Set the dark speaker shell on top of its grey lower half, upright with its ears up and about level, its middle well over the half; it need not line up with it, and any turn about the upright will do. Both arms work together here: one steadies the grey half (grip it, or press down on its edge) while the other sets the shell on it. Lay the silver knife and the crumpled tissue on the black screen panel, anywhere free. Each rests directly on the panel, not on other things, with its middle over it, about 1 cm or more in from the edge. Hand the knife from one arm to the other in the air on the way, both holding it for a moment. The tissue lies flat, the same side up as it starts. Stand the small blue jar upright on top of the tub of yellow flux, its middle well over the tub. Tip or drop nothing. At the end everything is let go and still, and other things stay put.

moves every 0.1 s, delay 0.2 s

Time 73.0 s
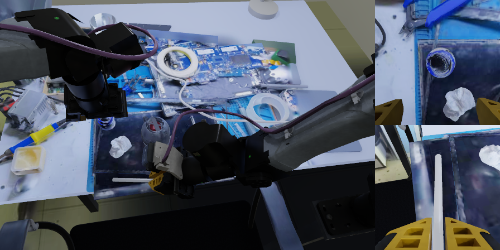C557 R486640303420561500502502600007 L456625334494597525599502517061

hold
R499499501
R499499501
R499499501
R499499501
R499500501 L499509504
R499501501 L499517509
R499502500 L499525514
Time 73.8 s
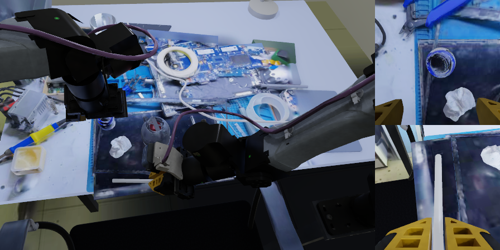C557 R486640303420560499501502600007 L456625334494597525599502517061

R499502500 L500531517
R499501500501501501514 L498532518
R499500500501501501511 L497530517
R500500500500501500506 L498525515
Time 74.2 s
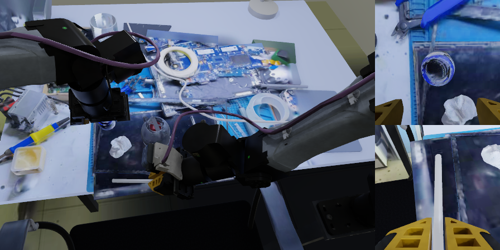C557 R485641303420560499501502600009 L457631335494597525599502516061

L499523513
R503498500 L499520510
R505494500 L498518508
R506490500 L497514507
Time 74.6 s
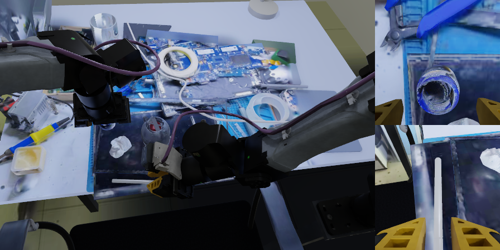C557 R485640303419559500501502600018 L456638338494597525599502516061

R508486500 L498511506
R511477500 L498509506
R513468500 L497509505
R519462499 L496509505499501500495
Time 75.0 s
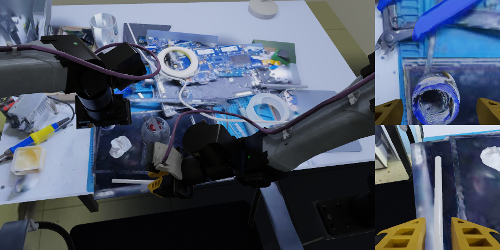C557 R485639303420560500501502600018 L457639339494596526599501516061

R525464497 L496509505499501500495
R535472491500501496500 L497508503499500500492
R543480485500501495500 L499505502499500500492
R543488483499501494500 L501501500500500500492
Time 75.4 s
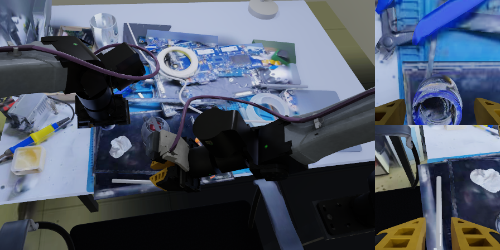C557 R488627302417556500501501600018 L456640340494597525599502516056

R541490482499501495500 L501499500500501500492
R538490483499501495500 L501498500500500500492
R530495489499502495500 L501498500500500500492
R520499494499503496500 L501498500500500500492
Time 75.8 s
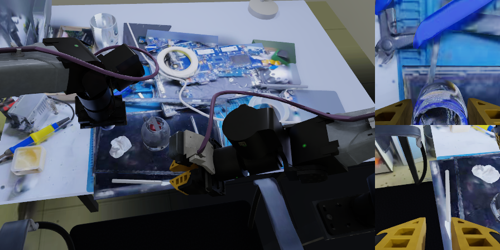C557 R498620298418557499499500600018 L455642340494597525599502516043

R513505499498503496500 L501498500500500500492
R512508499498503495500 L501498500500500500492
R511506499498503496500 L501486500501500500492
R510505499498503496500 L502473501501500499495
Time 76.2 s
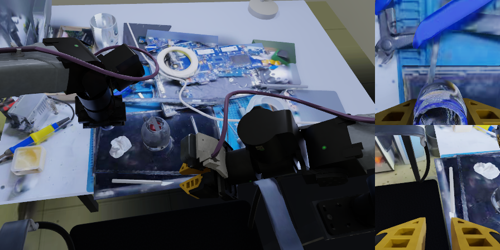C557 R501618296418557499499500600018 L455642340494597525599502516033

R509503499499502497500 L492466494501500499495
R505499499 L480464485500500500506
R503498500 L466470474
L460469471
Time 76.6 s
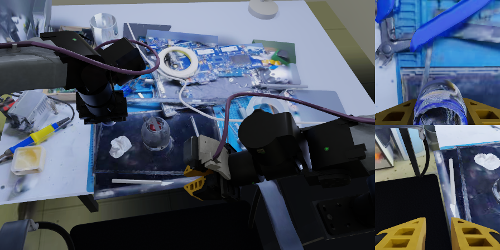C557 R503620296420560500501501600018 L456639340495597526599501516033

L461470474503500498500
L475474486504500496500
L477479488505500495500
L475482486505500495500
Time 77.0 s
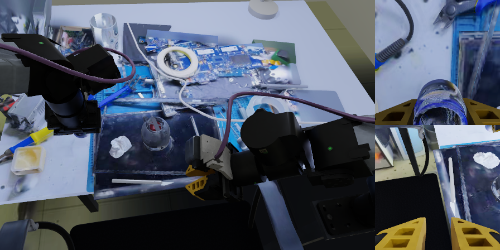C557 R504619296420560500501501600018 L442635330490597521599507516033

L467483479505500496500
L475480486505500495500
L477480488506500495500
L475482486506500495500
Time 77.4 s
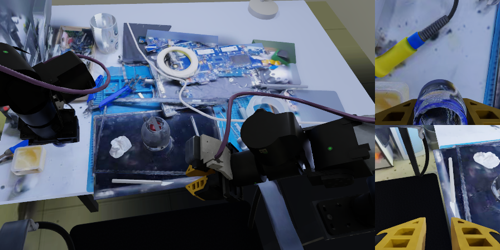C557 R504619296420560500501501600018 L433634323490597520599507516033

L469486481504500496500
L476485486504500496500
L482489490504500496500
L486493492505501496500
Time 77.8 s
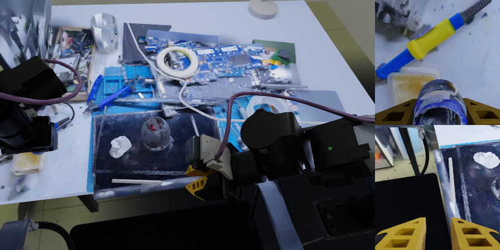C557 R504619296420560500501501600018 L423632317491597521599506516033

L485496490504501497500
L490498495504500497500
L496498500504500496500
L499500502504500496500
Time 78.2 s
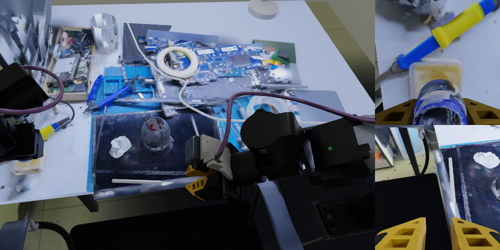C557 R504619296420560500501501600018 L418633314491597521599506516033

L499501502504500497500
L499500502504500497500
L499501502504500497500
L499502501503500498500
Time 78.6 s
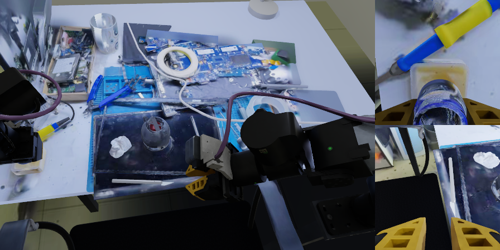C557 R504619296420560500501501600018 L418635313492597522599504516033

L499501501503500498500
L499499501503500498500
L498499501
L498498500
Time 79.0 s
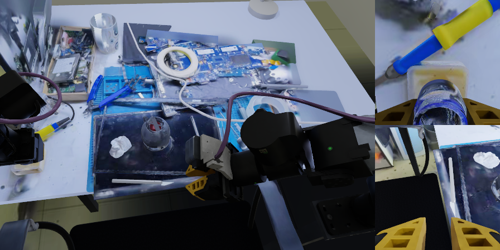C557 R504619296420560500501501600018 L418637314493597524599503515033

L498497500
L498497500
L498497500
L499495501
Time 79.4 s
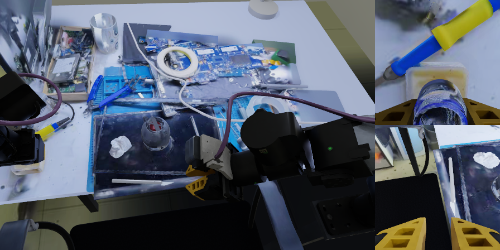C557 R504619296420560500501501600018 L418638313494597524599503515033

L500494502
L500495502
L500497501
hold
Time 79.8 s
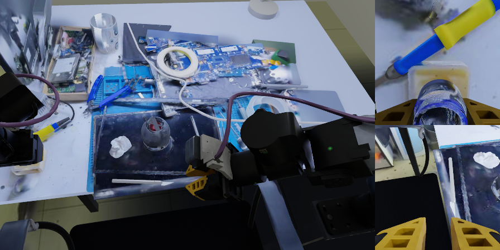C557 R504619296420560500501501600018 L417637314495597525599502515033

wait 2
L499502500
L499503500
L499504500
L500504501
L500503501500500500532
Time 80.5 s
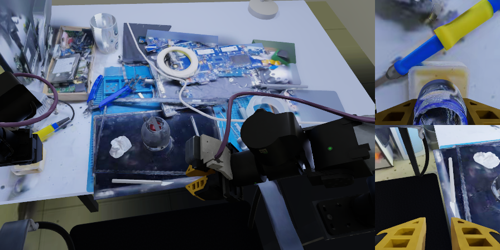C557 R504619296420560500501501600018 L417637314495597525599501515033

L500502501500500501532
L499502500499500501518
L499502500
L499502500
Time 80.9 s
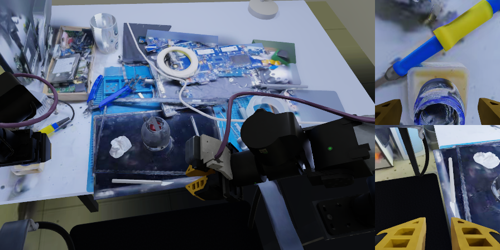C557 R504619296420560500501501600018 L418637314495597526599501515064

L500502500
L500498498
L500494497
L501490496
L502486495
L503478493
L504471491
L504463488
L504460483
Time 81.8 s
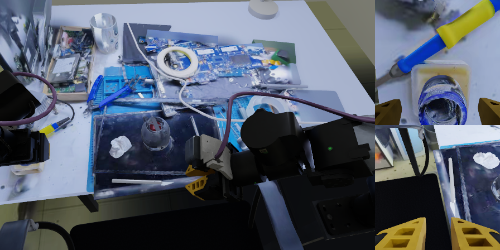C557 R504619296420560500501501600018 L417635313495597525599501515064

L504457474
L503457466
L502461463499497502500
L500465465499496502500
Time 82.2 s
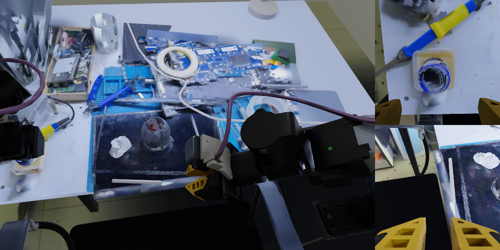C557 R504619296420560500501501600018 L420624310497596527599499513064

L496477476498496503500
L494486486499496503500
L494492492499496503500
L496493494500497502500
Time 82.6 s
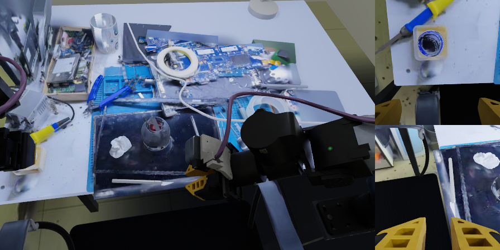C557 R504619296420560500501501600018 L421616302498597526599499513065

L497493495500497502500
L498492496
L499493497
L499495498
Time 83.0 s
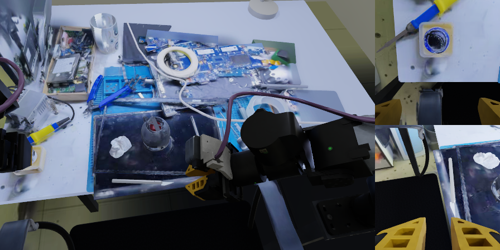C557 R504619296420560500501501600018 L420615301495597525599501515065

L499498498
hold
hold
hold
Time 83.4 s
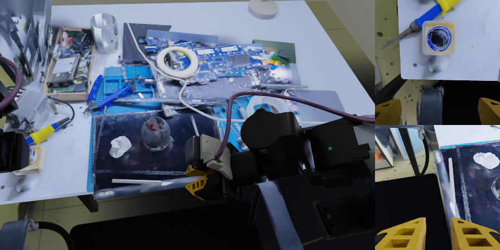C557 R504619296420560500501501600018 L420614300494597525599502517065

hold
hold
hold
hold
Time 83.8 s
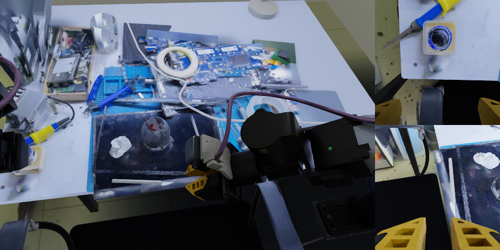C557 R504619296420560500501501600018 L420614300494597525599502517065

hold
hold
hold
hold
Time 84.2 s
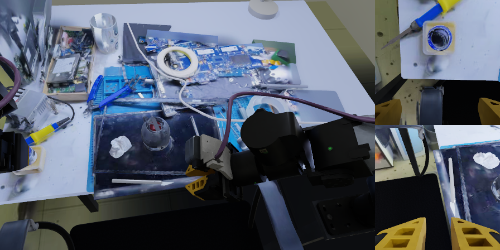C557 R504619296420560500501501600018 L420614300494597525599502517065

hold
hold
hold
hold
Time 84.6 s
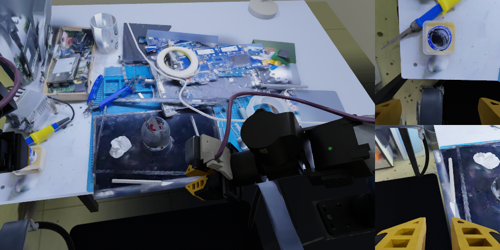C557 R504619296420560500501501600018 L420614300494597525599502517065

done
